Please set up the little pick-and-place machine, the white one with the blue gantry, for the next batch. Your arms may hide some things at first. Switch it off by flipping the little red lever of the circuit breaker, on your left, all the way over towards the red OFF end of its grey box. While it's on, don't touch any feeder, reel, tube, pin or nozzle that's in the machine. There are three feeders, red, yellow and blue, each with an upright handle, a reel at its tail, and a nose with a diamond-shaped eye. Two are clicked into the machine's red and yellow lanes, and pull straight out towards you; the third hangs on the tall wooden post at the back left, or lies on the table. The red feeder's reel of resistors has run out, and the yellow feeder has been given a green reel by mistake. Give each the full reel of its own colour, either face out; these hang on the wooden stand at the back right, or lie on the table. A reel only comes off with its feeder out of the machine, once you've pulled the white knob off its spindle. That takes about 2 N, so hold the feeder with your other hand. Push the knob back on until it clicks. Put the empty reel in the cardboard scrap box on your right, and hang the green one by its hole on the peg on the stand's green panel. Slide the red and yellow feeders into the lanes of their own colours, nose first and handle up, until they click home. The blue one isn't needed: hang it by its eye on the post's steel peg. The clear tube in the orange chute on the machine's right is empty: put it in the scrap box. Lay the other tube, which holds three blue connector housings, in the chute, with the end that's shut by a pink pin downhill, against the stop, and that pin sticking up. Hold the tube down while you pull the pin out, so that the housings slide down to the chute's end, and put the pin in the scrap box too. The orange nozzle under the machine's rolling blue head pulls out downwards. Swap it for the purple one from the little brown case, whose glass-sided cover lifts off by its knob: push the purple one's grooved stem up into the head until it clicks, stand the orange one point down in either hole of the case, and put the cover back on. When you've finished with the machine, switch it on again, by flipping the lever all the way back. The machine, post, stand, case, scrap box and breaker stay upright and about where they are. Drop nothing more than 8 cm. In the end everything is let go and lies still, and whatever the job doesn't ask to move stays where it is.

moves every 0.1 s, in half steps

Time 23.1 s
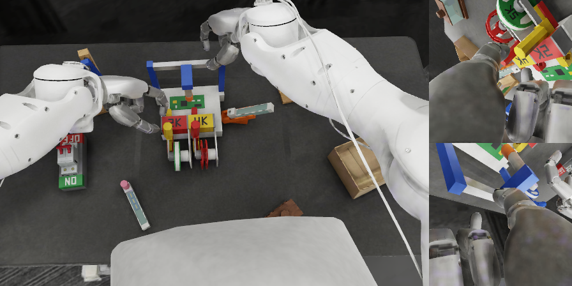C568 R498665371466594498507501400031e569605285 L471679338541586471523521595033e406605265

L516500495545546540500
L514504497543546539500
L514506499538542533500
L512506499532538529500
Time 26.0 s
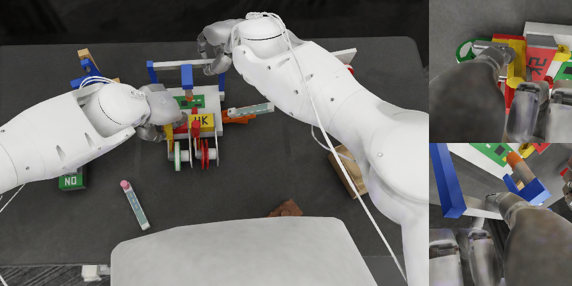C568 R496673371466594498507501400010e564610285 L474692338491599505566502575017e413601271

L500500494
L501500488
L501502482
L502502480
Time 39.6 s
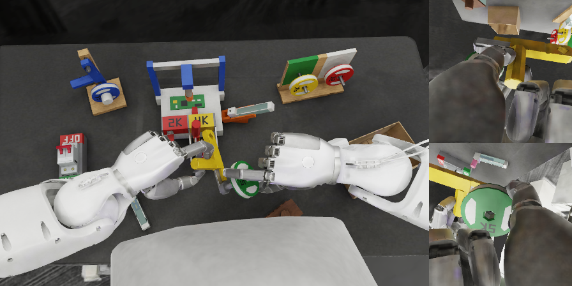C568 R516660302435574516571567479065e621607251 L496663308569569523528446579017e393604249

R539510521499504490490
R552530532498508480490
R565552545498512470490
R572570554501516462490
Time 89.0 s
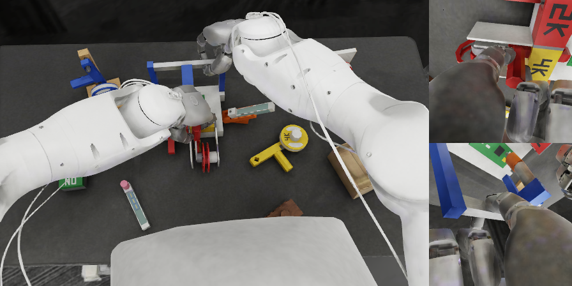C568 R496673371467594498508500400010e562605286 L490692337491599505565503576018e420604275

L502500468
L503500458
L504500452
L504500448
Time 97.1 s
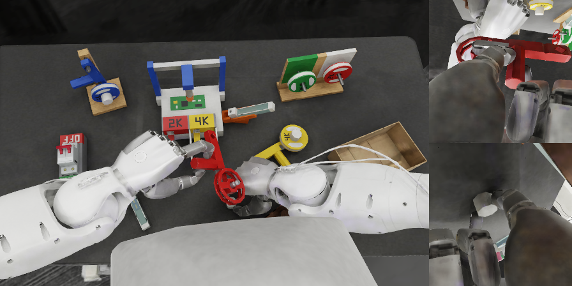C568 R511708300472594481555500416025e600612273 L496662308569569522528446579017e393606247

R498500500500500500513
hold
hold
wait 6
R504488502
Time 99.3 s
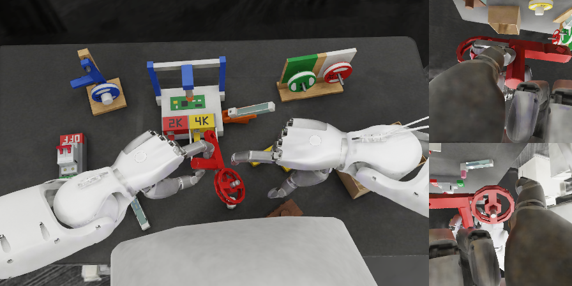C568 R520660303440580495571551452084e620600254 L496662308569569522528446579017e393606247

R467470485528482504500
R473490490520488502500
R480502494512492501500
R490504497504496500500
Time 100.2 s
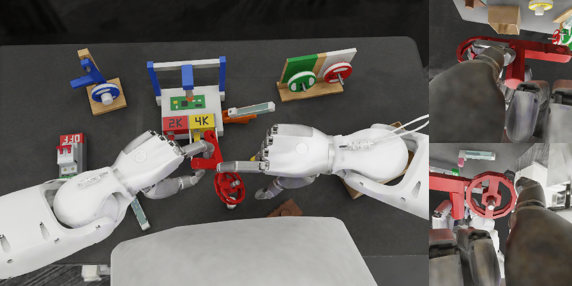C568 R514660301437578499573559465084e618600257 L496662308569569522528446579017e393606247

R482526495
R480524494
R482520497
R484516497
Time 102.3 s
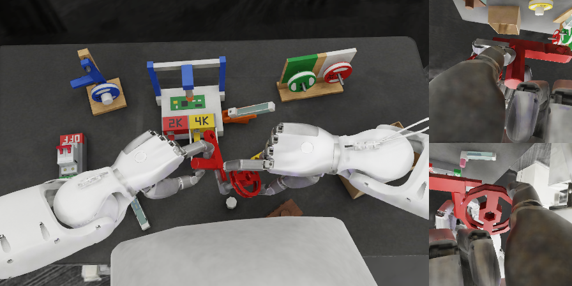C568 R516658301437578500572558463064e619599256 L496662308569569522528446579017e393606247

R541498513492530473490e523474462
R561506521486542467490e528478452
R576514528483552463490
R586522531479558462490
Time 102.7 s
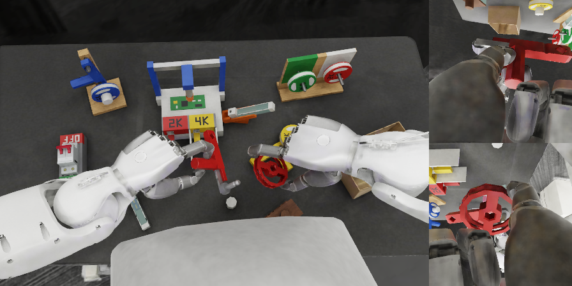C568 R531661306464593507565531431064e625595245 L496662308569569522528446579017e393606247

R592530531477560464490
R598536530477560466490
R602538530476562470490
R608540528478566474490
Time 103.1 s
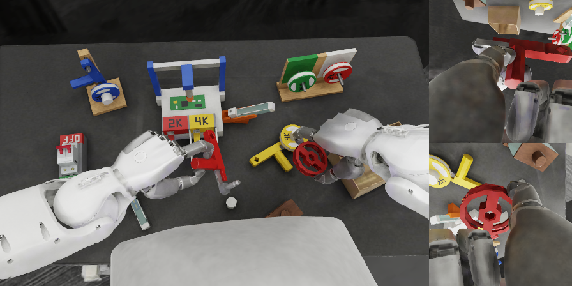C568 R553669313490599500529503404064e627595241 L496662308569569522528446579017e393606247

R612544525482566477490
R603540520488558479490
R591536515491550483490
R573530510493540487490
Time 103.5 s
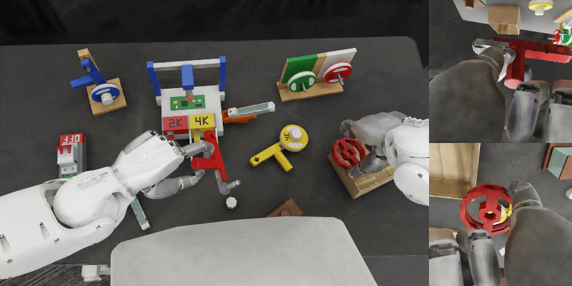C568 R575677317503600492486493401064e627596240 L496662308569569522528446579017e393606247

R560524507497532490490
R544516505498524494490
R530510504500516496490
R530512504500516494490
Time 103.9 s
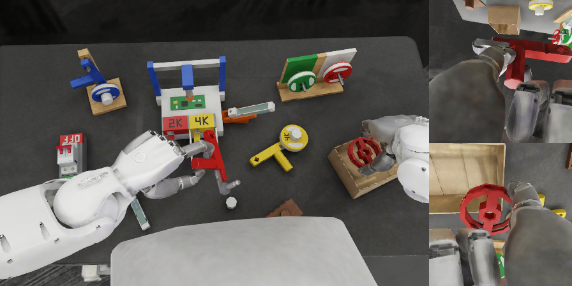C568 R583680319506599491471493405064e627597241 L496662308569569522528446579017e393606247

R534514503500518494490
R552514508503526488490
R568520509503532484490
R558520508505528486490
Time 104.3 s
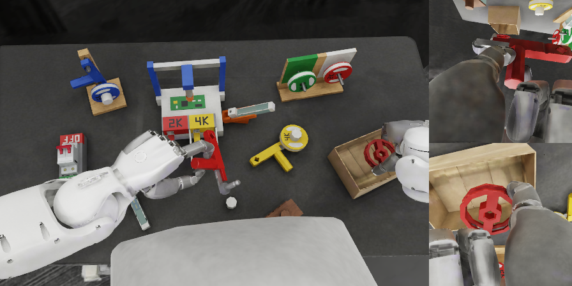C568 R595685319511599490450497414064e613575256 L496662308569569522528446579017e393606247

R544524503505524488490
R522534500503512492490e440488554
R506540500e457508543
R502552500
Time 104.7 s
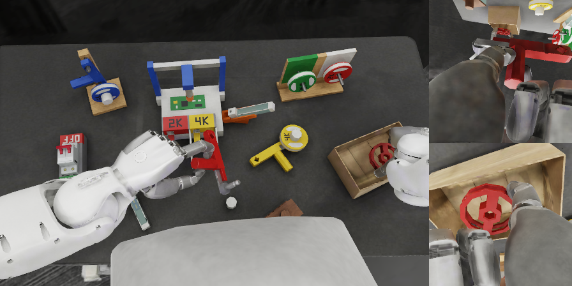C568 R599694320514599491443501418064e602574267 L496662308569569522528446579017e393606247

R500564500
R500554498e465532537
R500540498e457520537
R498528502
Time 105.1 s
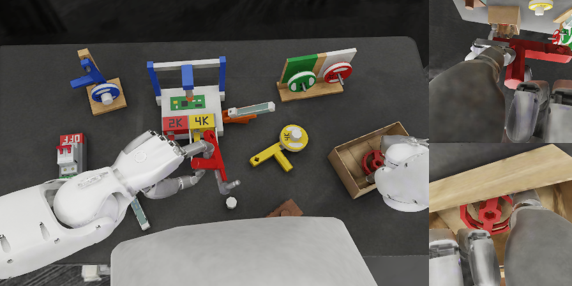C568 R599703320514599491443501418064e597580273 L496662308569569522528446579017e393606247

R500524500
R500512500500502500525
R500502500500502500525e481498511
R500500500500500500514e481496509
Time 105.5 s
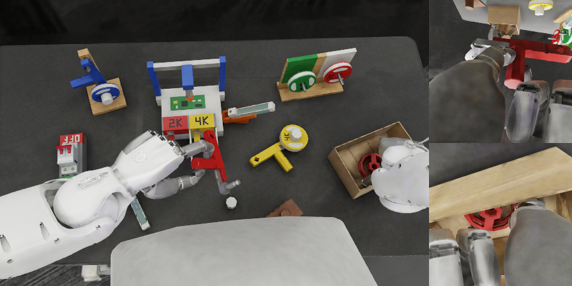C568 R599706319514599490442500418083e594582275 L496662308569569522528446579017e393606247

hold
hold
hold
hold
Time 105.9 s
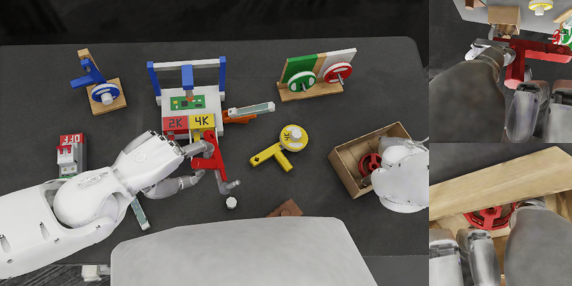C568 R599706320514599490443500418083e593581275 L496662308569569522528446579017e393606247

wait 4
R500484500
R500470500
R500452500e472450496
R500436500e462436493
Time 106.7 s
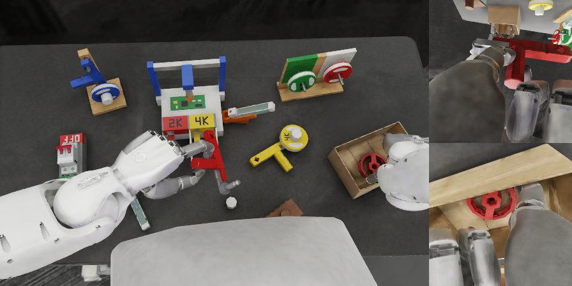C568 R599698319514599490442500418083e591575274 L496662308569569522528446579017e393606247

R500444504
R500462500
R498474500503510508500
R498482502507520517500e499482490
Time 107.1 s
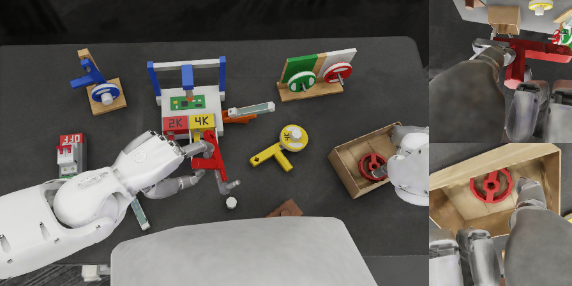C568 R599690319509599492438499422083e591567270 L496662308569569522528446579017e393606247

R492484505510534527500e511486485
R485480511513544535500
R479480516515554541500
R474478522515560545500
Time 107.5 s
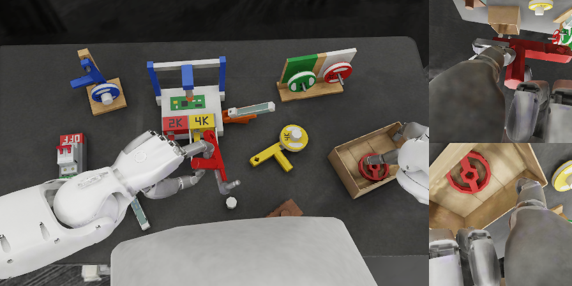C568 R595686322480598504416485448083e599567264 L496662308569569522528446579017e393606247

R476472528513560545500e542506469
R475468532511562545500e532506474
R475466538509562545500
R475466540506560547500
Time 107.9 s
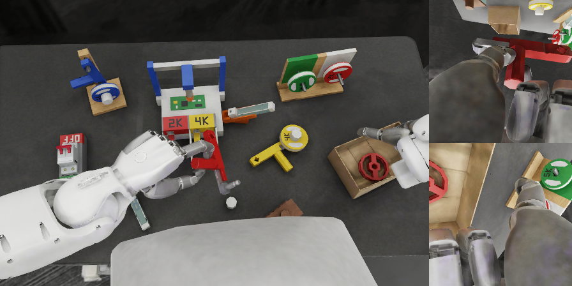C568 R590680329457587524410460484083e608569258 L496662308569569522528446579017e393606247

R474466546506560549500
R476466550504560550500e519522491
R478472550502556552500e512524499
R476474554502554552500
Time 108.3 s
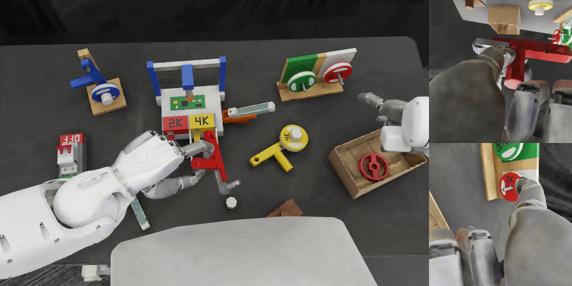C568 R583672341443563553438425523083e614577256 L496662308569569522528446579017e393606247

R478486556504554556500
R479494559506550557500
R481514559510548557500
R481530559514546559500
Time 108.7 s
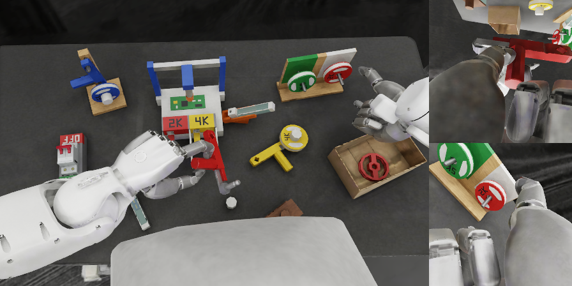C568 R579671353445537575481407532083e617588257 L496662308569569522528446579017e393606247

R486550549514540553500
R489562541517534545500
R490560531518528533500
R492556521516522525500
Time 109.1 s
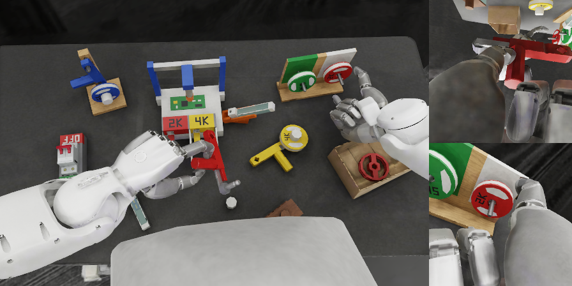C568 R576684363461507592525405518083e614604262 L496662308569569522528446579017e393606247

R495536514511514517500
R497520508507510511500
R500506506504506506500
hold
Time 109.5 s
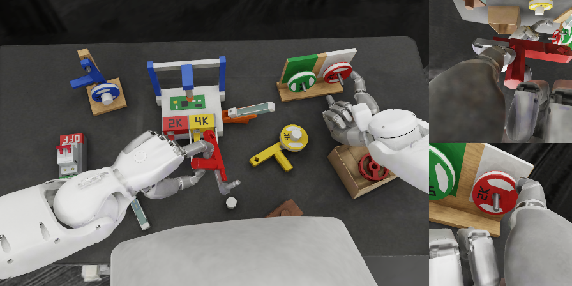C568 R576688365467500594533406512083e611610264 L496662308569569522528446579017e393606247

hold
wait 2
R497500510
R496500522502498498500
R496502526
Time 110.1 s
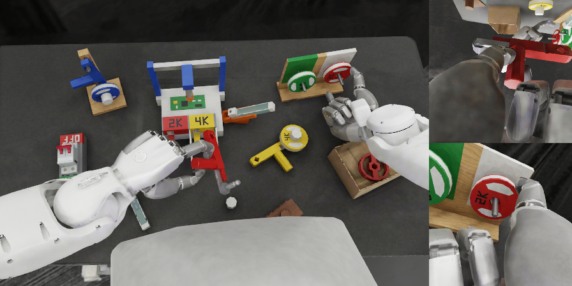C568 R576688368467500594532406511083e609610266 L496662308569569522528446579017e393606247

R498502530
R498504528
R498504526
R498504520
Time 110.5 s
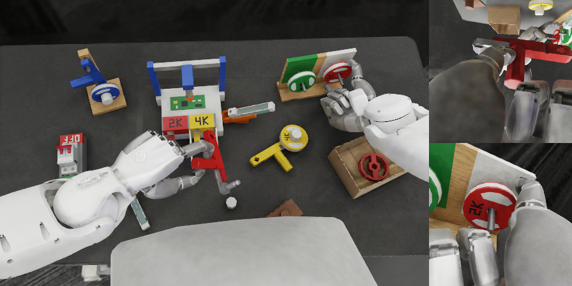C568 R576689374466500594532406511083e605612269 L496662308569569522528446579017e393606247

R499504516
R499502508500500500469
R498500502500500500469
R500502500500500500491
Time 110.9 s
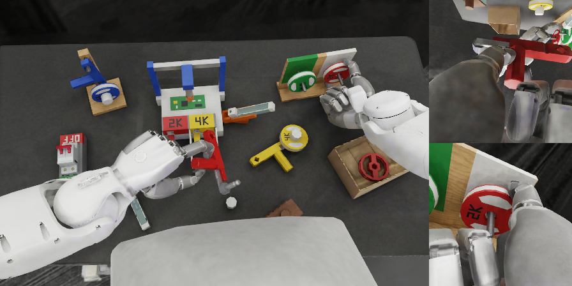C568 R576689376466500594532406511066e603613270 L496662308569569522528446579017e393606247

R500502500500500500492
R500500500500500500492
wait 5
R503500486
R506500472
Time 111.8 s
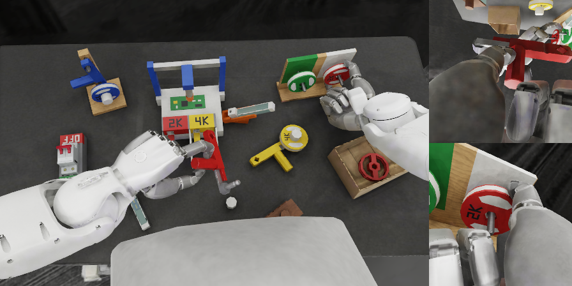C568 R576689374466499594532406511066e604612269 L496662308569569522528446579017e393606247

R509498463
R509498455
R509494463
R506492470
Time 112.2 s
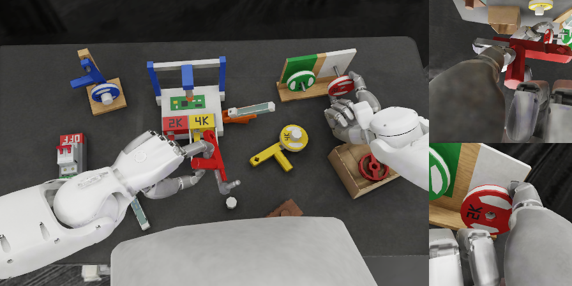C568 R577688365466500594532406511066e611609264 L496662308569569522528446579017e393606247

R498470470503496490490
R492450469507492481490
R481422460517484465490
R468404449524478452490
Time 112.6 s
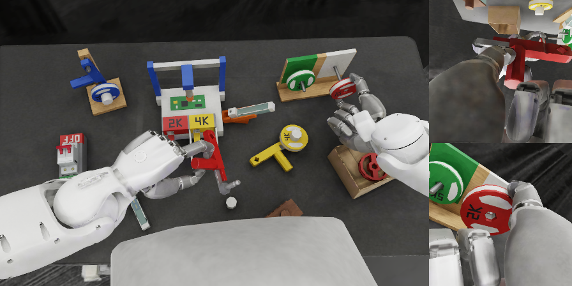C568 R573675356457500590510401505066e618602257 L496662308569569522528446579017e393606247

R462406449532472448490
R458414449538466447490e532482450
R454434446542464449490e525494458
R456450448546464453490
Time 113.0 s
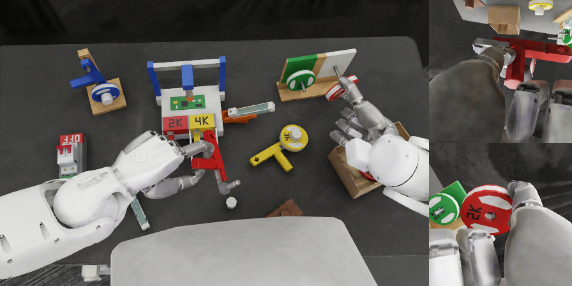C568 R563659345434497575474408472066e624597248 L496662308569569522528446579017e393606247

R453464452548460455490
R453474454547458457490
R453484456547456459490
R453492456547454461490e502508498
